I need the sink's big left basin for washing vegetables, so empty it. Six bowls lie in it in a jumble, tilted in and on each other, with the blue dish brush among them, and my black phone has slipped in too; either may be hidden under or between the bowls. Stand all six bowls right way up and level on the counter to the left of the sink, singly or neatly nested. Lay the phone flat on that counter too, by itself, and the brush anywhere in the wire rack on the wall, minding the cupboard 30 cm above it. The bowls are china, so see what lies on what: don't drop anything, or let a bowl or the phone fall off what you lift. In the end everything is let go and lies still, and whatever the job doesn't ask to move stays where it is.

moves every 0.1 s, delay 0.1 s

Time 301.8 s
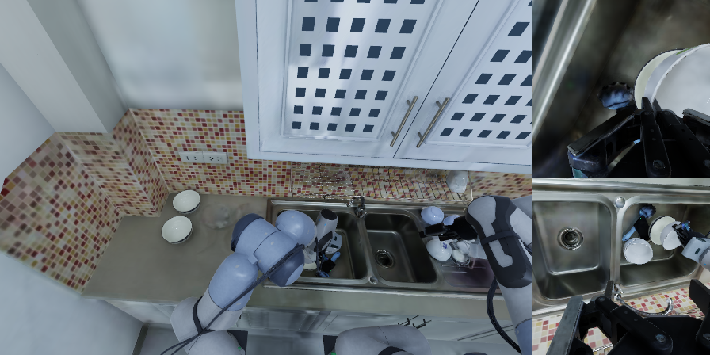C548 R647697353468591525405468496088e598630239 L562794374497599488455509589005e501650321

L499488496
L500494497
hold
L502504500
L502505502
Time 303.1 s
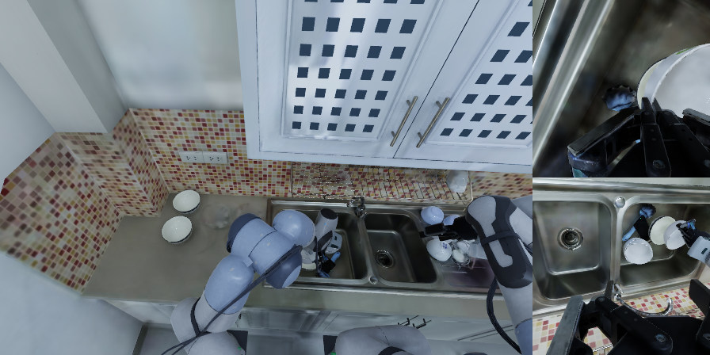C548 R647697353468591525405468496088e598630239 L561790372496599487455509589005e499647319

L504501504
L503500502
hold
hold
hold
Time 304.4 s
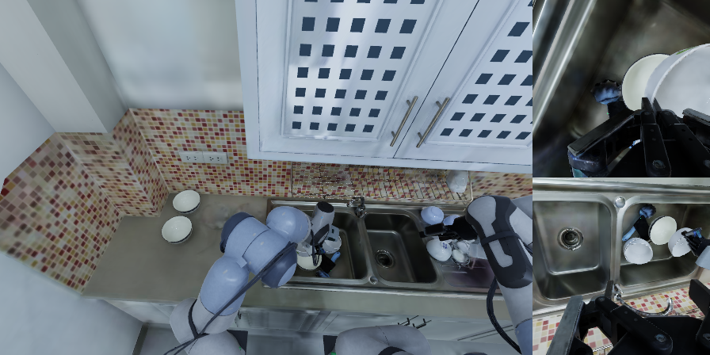C548 R647697353468591525405468496088e598630239 L556781379497600492452506588005e493643317

L418445509503498502496
L417453510503499502496
L418462512503499502496
L419468514503499502496
L420473516503500501496
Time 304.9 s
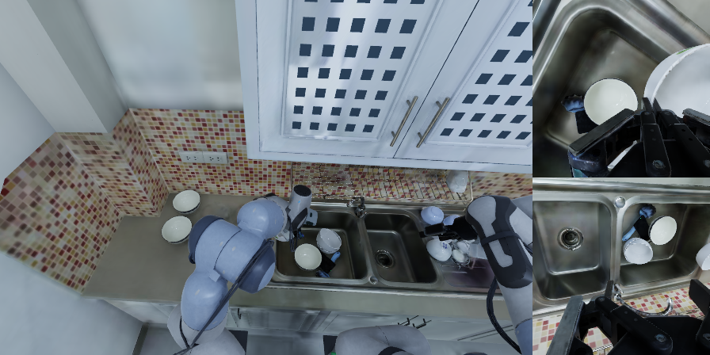C548 R647697353468591525405468496088e598630239 L528764391495600498448499585005e479632310

L421476518503500501496
L422479519503500501496
L423482521503499501496
L425486522503499500496
L426489524504499500496
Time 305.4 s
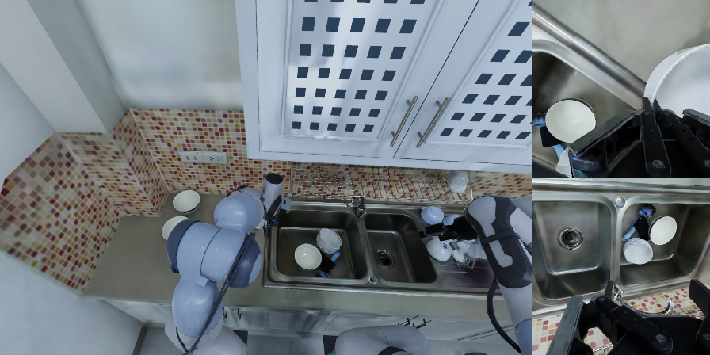C548 R647697353468591525405468496088e598630239 L499757405492600503445493583005e470629308

L428493527505500500496
L428495530505500501496
L430501532504500501496
L430506535504499501496
L436512537504499501496
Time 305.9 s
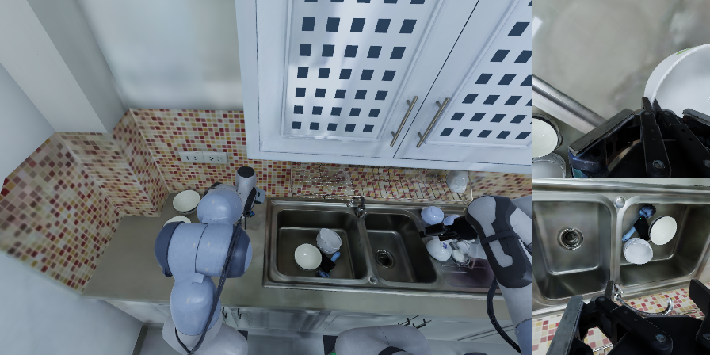C548 R647697353468591525405468496088e598630239 L470755417491599509442488581005e465629311

L442516537503499501496
L453519533503500500496
L460520530
L469520525502500499496
L473520522
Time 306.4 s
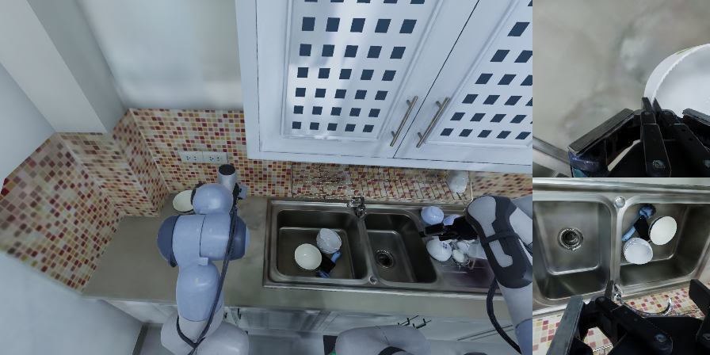C548 R647697353468591525405468496088e598630239 L449761429488598513441483579005e462634321

L481520518502500499496
L486520515
L493519510502500498496
L497518507
L500516505
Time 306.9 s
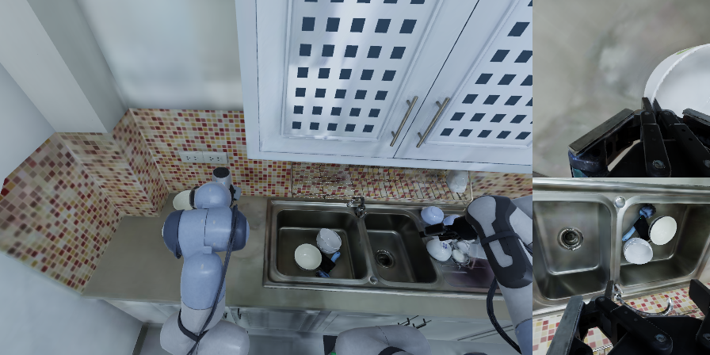C548 R647697353468591525405468496088e598630239 L442769434487598514440481578005e462640328

L501513505
L502511504
L501509504
L501508504
L500507504
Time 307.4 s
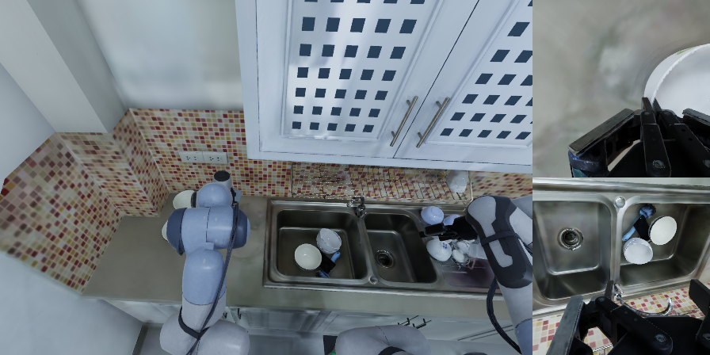C548 R647697353468591525405468496088e598630239 L442775434487598514440481578005e462642331

L500504504
L500501504
L501501502
L501501502
L501501502501501498536
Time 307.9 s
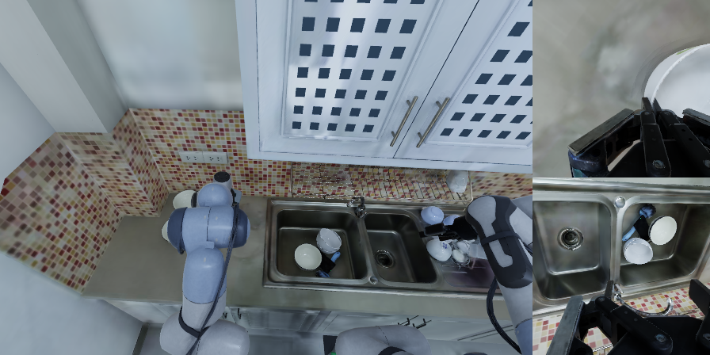C548 R647697353468591525405468496088e598630239 L442776434487598514440481578005e462643332

L501501502501501498536
L500501501501501499536
L500501500500500500523
L500500500500500500511
hold
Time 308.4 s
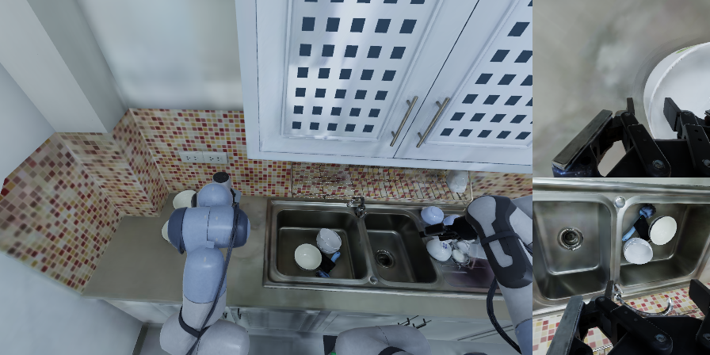C548 R647697353468591525405468496088e598630239 L442776435489598515440481578041e462643332

hold
hold
hold
hold
hold
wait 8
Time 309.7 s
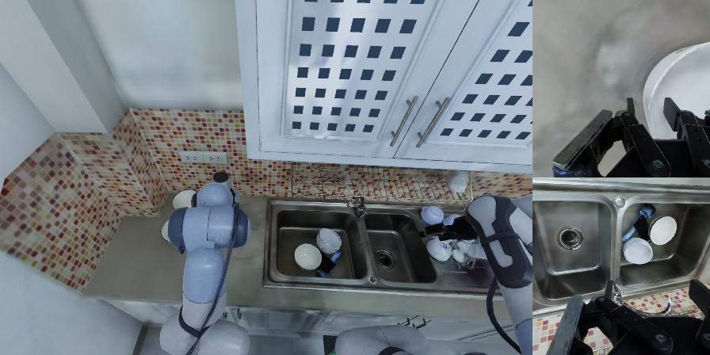C548 R647697353468591525405468496088e598630239 L442776435489598515440481578040e462643332

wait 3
L501486497
L503471494
L509452483499496498500
L515437469498492497500
L530434454497488496500
